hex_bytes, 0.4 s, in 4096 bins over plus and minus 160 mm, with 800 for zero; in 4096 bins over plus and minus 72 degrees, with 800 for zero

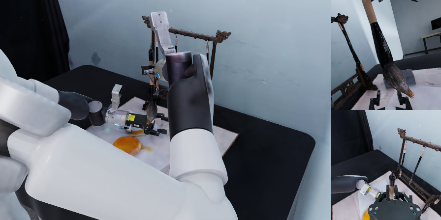R -41 371 830, -29 35 89, 95 0 31, 13. L -4 602 851, 98 4 -22, -22 28 -94, 49. Camera 657, 0 53 85, 100 0 0

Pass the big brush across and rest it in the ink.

9307F9790800800800FFF9127CB5F78307BF7C34F9
